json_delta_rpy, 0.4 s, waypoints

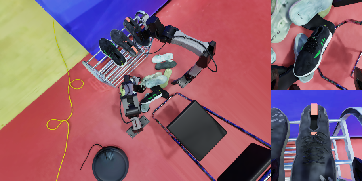R 504 -216 653, 76 -3 -65, -3 -100 1, 98. L 226 59 350, -39 -43 -82, -69 -45 57, 98. Camera 193 150 1432, 4 -4 -100, -70 -72 0

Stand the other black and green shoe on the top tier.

{"right": {"position": {"x": 0.2, "y": -0.1, "z": 0.1}, "grip": 1.00}, "left": {"position": {"x": -7.0, "y": -9.2, "z": -4.5}, "rotation": {"roll": -1.7, "pitch": 2.0, "yaw": -1.1}, "grip": 1.00}}
